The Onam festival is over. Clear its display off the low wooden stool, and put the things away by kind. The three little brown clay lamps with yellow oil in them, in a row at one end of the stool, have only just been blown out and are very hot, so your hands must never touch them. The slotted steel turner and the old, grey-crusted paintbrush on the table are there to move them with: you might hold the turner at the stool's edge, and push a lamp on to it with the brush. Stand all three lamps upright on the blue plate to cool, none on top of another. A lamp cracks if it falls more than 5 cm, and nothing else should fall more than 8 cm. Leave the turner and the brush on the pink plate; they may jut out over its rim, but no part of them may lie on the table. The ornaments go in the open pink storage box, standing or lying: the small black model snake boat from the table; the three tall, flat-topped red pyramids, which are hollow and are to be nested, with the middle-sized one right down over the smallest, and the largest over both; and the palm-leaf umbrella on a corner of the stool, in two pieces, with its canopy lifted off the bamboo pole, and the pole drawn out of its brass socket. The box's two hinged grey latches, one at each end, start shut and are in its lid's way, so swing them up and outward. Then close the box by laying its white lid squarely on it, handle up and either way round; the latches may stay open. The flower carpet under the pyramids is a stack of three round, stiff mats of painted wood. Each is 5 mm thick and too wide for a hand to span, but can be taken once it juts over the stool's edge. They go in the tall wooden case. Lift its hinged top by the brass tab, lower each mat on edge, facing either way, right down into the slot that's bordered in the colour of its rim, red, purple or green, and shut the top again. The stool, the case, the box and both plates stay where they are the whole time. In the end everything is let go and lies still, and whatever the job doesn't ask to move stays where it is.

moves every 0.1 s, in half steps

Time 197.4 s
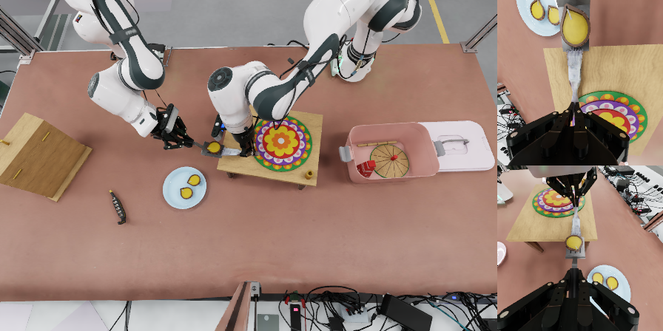C570 R439715353555583489481500402020e370594451 L497714341521597486521510597006e578624421

R499498497
R499498497
R499498497
hold
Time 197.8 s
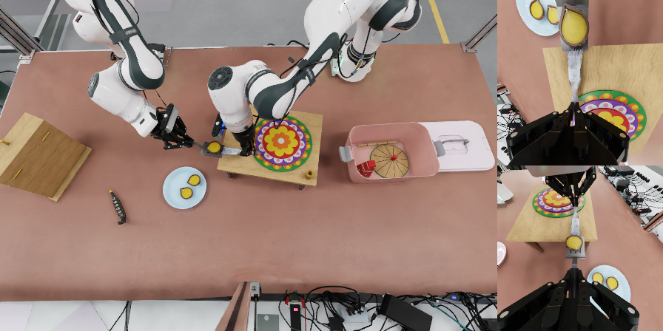C570 R439715353555583489481500402020e370594451 L498713341521597486521510597006e579623421

hold
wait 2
R474502503500500496490
R452504508498500490490
R429508514497500488490
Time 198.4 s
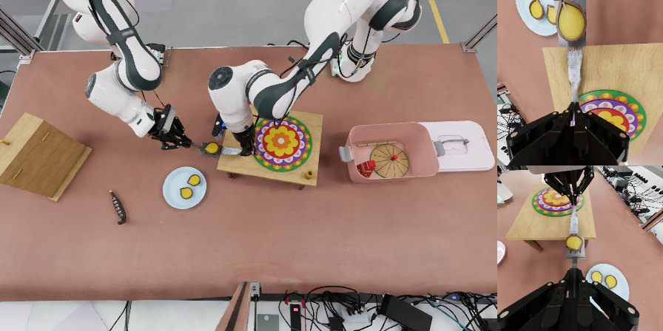C570 R435716353556582488480499402020e369594452 L498713341521597486521510597006e579623421

R417508520497500483490
R415516514499502484490
R420522505500506487490
R433524496501506489490
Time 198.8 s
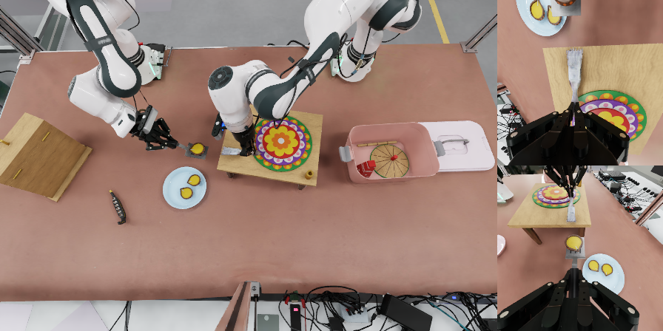C570 R421719353560579486478499403020e364593453 L498713341521597486521510597006e579623421

R438534485501510494490
R441540476502510496490
R436550467503512499490
R450550469503510499490
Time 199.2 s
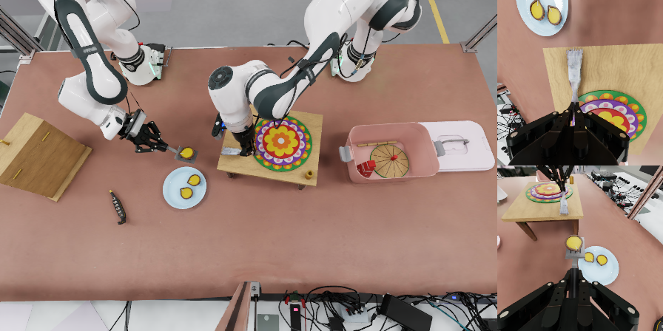C570 R411723352560578482472499404020e363594451 L498713341521597486521510597006e579623421

R444558464504510502490
R442562459504512502490
R432566451503514504490
R446556451501510503490
